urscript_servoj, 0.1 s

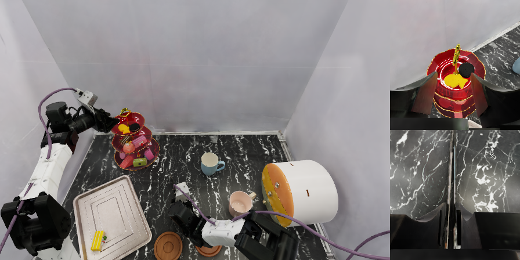R joints 59 108 51 19 31 23, 301 33 26, 80 30 -52, 35 -94 -2, 17. L joints 14 110 106 -8 48 9, 550 311 326, 81 -57 -15, -58 -82 0, 57. Camera -52 -33 857, 70 0 -71, 0 -100 0
servoj([1.0269, 1.8768, 0.8963, 0.3285, 0.5394, 0.3986]) # right
rq_move(209) # right
servoj([0.2492, 1.9175, 1.8441, -0.1467, 0.8442, 0.1501]) # left
rq_move(101) # left

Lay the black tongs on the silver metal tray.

servoj([1.0259, 1.8701, 0.8881, 0.3152, 0.5241, 0.3903]) # right
rq_move(255) # right
servoj([0.2492, 1.9175, 1.8441, -0.1467, 0.8431, 0.1501]) # left
rq_move(104) # left
